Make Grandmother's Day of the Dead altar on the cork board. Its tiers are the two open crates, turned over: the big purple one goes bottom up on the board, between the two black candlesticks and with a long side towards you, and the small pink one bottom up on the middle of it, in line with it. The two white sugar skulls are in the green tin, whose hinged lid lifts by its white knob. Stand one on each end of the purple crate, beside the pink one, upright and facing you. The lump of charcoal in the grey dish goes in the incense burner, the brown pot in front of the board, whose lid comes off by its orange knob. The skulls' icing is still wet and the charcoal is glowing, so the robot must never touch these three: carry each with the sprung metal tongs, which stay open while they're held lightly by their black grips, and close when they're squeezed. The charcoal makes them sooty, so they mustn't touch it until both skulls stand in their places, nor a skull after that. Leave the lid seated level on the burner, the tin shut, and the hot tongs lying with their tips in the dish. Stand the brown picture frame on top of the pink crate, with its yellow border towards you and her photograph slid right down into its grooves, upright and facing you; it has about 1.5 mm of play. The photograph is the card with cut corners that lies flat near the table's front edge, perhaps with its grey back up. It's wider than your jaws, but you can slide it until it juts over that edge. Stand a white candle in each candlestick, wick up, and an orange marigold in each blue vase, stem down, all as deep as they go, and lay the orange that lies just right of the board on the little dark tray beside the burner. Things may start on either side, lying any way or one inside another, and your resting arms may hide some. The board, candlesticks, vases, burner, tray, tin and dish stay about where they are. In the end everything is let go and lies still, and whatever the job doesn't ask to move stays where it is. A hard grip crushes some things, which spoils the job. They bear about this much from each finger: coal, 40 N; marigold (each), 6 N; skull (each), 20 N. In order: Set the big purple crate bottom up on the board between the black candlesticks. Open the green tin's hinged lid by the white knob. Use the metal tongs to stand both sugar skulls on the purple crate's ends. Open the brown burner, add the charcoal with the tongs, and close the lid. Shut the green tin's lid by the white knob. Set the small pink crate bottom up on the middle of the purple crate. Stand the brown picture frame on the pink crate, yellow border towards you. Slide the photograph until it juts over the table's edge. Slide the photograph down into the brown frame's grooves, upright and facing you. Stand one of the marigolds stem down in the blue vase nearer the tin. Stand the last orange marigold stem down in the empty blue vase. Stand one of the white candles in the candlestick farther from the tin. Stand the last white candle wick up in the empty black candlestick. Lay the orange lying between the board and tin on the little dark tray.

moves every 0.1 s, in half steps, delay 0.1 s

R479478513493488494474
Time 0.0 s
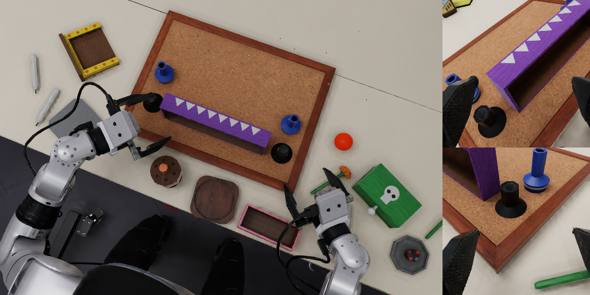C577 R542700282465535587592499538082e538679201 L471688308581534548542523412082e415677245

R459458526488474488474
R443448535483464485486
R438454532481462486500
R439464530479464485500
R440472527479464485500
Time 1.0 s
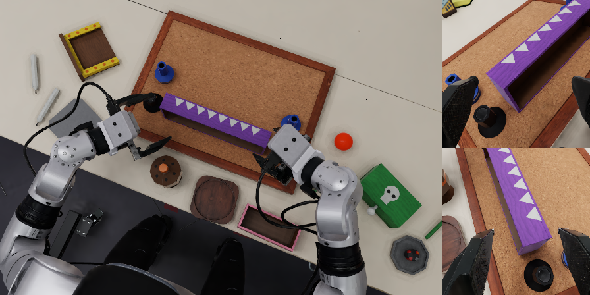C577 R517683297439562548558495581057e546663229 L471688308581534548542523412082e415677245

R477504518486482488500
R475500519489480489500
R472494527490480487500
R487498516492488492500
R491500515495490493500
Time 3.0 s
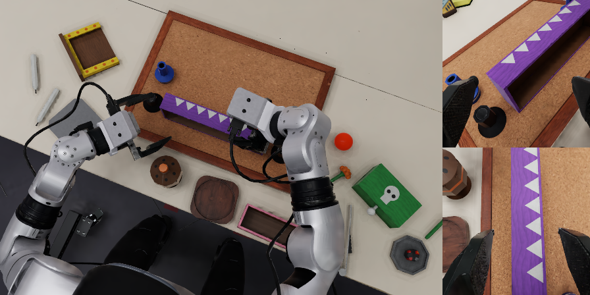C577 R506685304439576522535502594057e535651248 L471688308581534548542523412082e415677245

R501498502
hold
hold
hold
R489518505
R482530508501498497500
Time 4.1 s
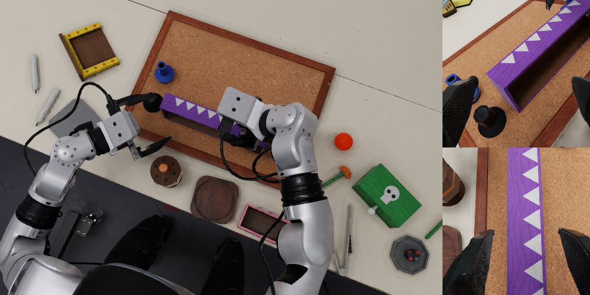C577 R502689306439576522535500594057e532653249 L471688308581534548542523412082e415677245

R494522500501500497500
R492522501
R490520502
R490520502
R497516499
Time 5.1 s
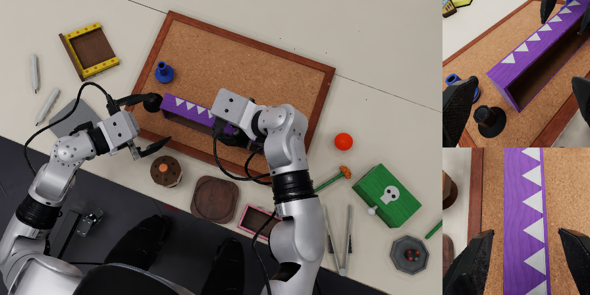C577 R499694307439576523535499594057e529655250 L471688308581534548542523412082e415677245

R498506496
hold
hold
hold
R500500500498500501460
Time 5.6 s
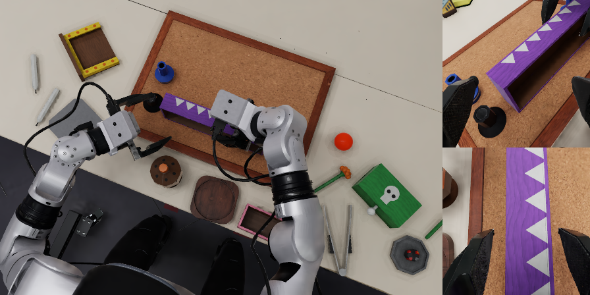C577 R499694307439576523535499594057e529655250 L471688308581534548542523412082e415677245

R500500500500500500460
R503500501500500500460
R501498502500500500466
R501498502500500500466
R501498502500500500466
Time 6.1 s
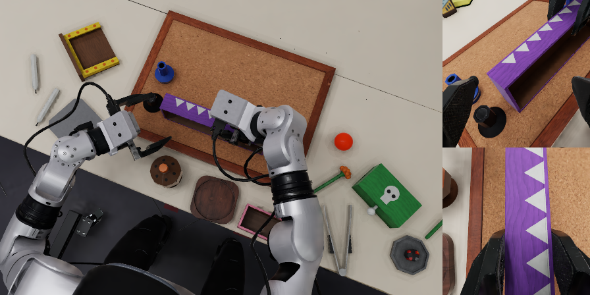C577 R499695307439576523535500594034e529655250 L471688308581534548542523412082e415677245

hold
hold
hold
hold
R497470499 L500464504486504504500
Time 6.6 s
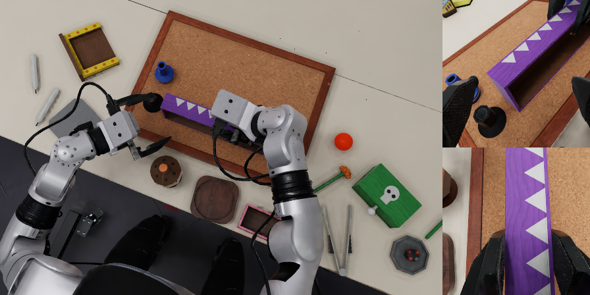C577 R500695307439576523535500594034e529655250 L471688308581534548542523412082e415677246

R497442499 L501430508474508504500
R496440495508492499490 L504414509463512505500
R492454492512488502490 L503428507458512504500
R491474489520480500490 L499450509455512506500
R488488488522478500490 L498464510453512507500
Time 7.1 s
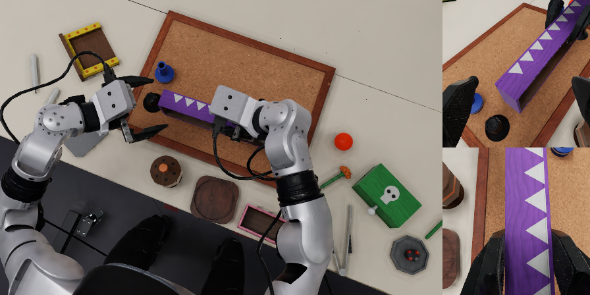C577 R500686307440577524530494595034e532652249 L472673311582546534535508407082e415667260

R488500488528472499490 L499482509453512507500
R490506491534470499490 L499492509454512508500
R491510493537470500490 L500508511454512508500
R489508494537470500490 L496518512456512508500
R488504496538470502490 L494542516458510509500
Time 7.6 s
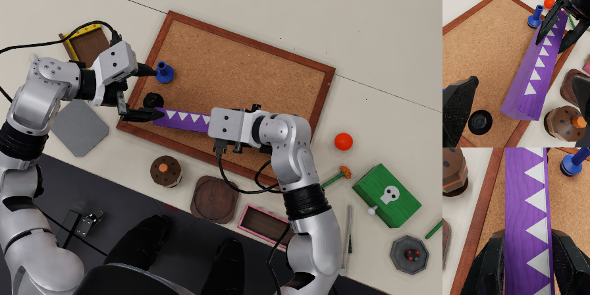C577 R498687304436572527510474596034e536656245 L473670313582557508524478406082e420654272

R490504496539470501490 L494556518461510510500
R490504496538470504490 L496540512475508508500
R494506496538472504490 L493516509490502506500
R493504499539474505490 L495498504
R490504498539474505490 L504488505
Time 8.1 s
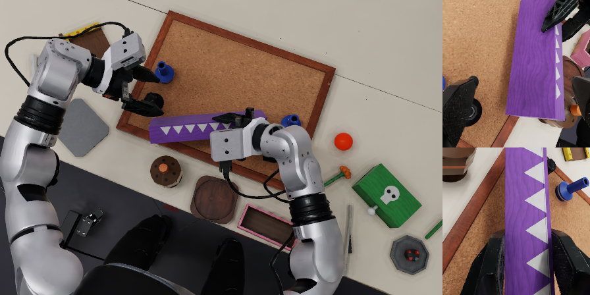C577 R496689303429564531490448585034e537660242 L471679314578562490521459411082e427650277

R489502500540476507490 L504486505e494480502
R487500501540478507490 L504486505e494478500
R488498503540482507490 L504490500
R486496504542484506490 L504496500
R485488511541490505490 L500494504
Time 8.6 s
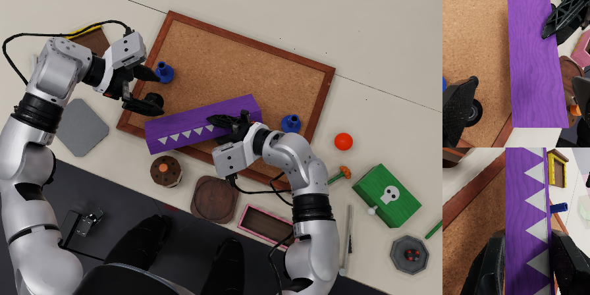C577 R493689304422551536479425562034e536662242 L472678315578562490521460411082e426648277

R481480517540492503490 L500496504
R483474522531500502490
R488472522522502502490
R491472521515506500490
R494476518512506502490
